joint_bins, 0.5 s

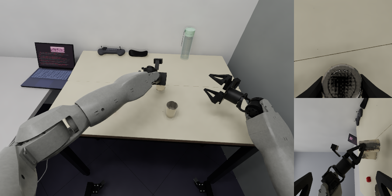R joints -11 -27 2 94 -129 -41 -17, 681 -233 191, 71 71 0, 0 -1 -100, 89. L joints 61 24 -71 -72 92 32 -32, 808 -14 104, 67 -30 -68, -28 -95 14, 49. Torso joints -345. Camera 162 59 647, 68 0 -73, 0 -100 0

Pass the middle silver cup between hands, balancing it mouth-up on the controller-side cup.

128 128 128 128 128 128 128 255 101 146 162 100 162 106 143 109 128
